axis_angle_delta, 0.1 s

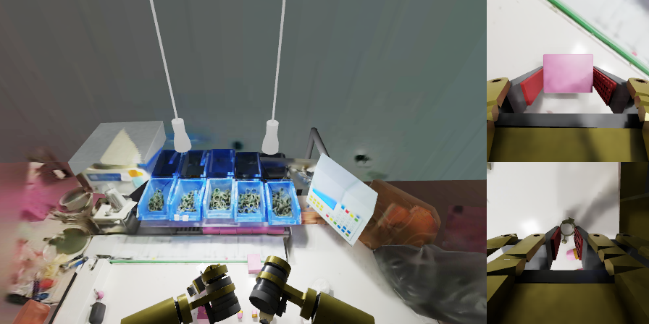R 310 -74 16, 0 1 -100, -95 30 0, 21. L 409 144 24, 31 21 -93, 58 -81 1, 64. Base. Camera 59 2 914, 75 0 -66, 0 -100 0

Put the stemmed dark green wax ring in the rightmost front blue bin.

right position: 0.1 -0.3 1.8; rotation: -0.67 0.26 -0.70 0.4; gripper: 1.3
left position: 0.0 0.1 2.1; rotation: 0.41 0.81 0.41 0.2; gripper: 5.6
base: 0.0 0.0 0.0
